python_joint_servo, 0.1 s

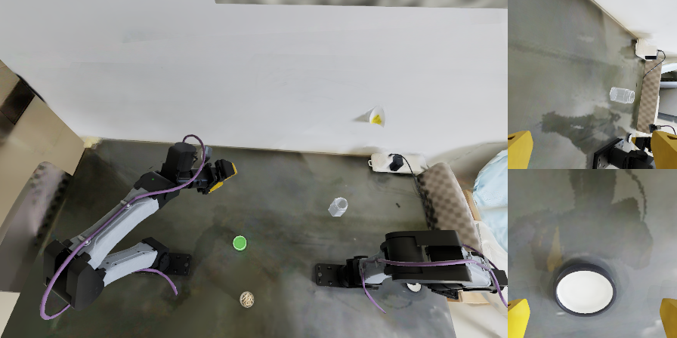R joints -91 86 46 -48 0 -75, -2 -542 38, 1 -2 -100, -27 -96 2, 85. L joints -26 62 46 -25 28 -57, 247 101 204, 39 -71 -59, 12 -59 80, 77. Camera -112 -8 930, 48 3 -88, 7 -100 0
right.servo_j([-1.586, 1.503, 0.794, -0.841, -0.007, -1.311])
right.gripper.move(0.085)
left.servo_j([-0.462, 1.086, 0.805, -0.441, 0.485, -0.999])
left.gripper.move(0.077)

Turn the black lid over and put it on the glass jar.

right.servo_j([-1.600, 1.518, 0.751, -0.798, -0.007, -1.325])
right.gripper.move(0.086)
left.gripper.move(0.076)
